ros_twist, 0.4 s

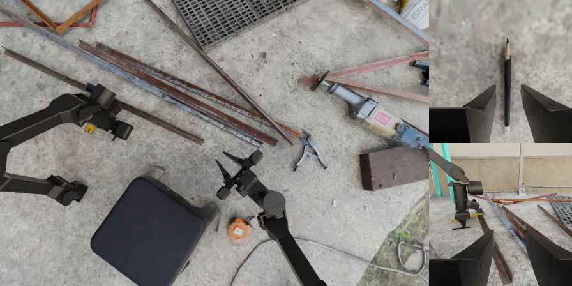R 355 2 199, 31 95 0, 95 -31 1, 30. L 297 453 24, 0 0 -100, 1 -100 0, 25. Camera 299 7 768, 16 7 -99, 43 -90 1

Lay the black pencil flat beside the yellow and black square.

right_twist: {linear: {x: 0.000, y: 0.000, z: 0.000}, angular: {x: 0.00, y: 0.00, z: 0.00}}
right_gripper: {position: 0.030}
left_twist: {linear: {x: -0.014, y: 0.043, z: 0.200}, angular: {x: -0.02, y: -0.38, z: 0.00}}
left_gripper: {position: 0.025}
